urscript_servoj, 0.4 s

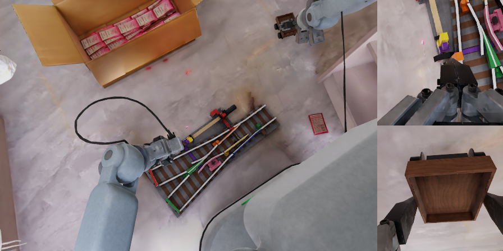R joints 21 55 -142 66 -19 -9 -3, 503 -530 86, 42 -23 -88, 33 94 -9, 72. L joints 54 -32 14 -105 6 11 53, 308 143 173, 3 -50 -86, -98 17 -13, 0. Camera 151 199 1089, 21 -14 -97, -55 -84 0
servoj([0.3618, 0.9534, -2.4814, 1.1460, -0.3401, -0.1645, -0.0593]) # right
rq_move(74) # right
servoj([0.9338, -0.5634, 0.2358, -1.8339, 0.1133, 0.1891, 0.9289]) # left
rq_move(255) # left

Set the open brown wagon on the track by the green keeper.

servoj([0.4653, 0.9958, -2.6128, 1.3423, -0.5137, -0.2454, -0.0259]) # right
rq_move(176) # right
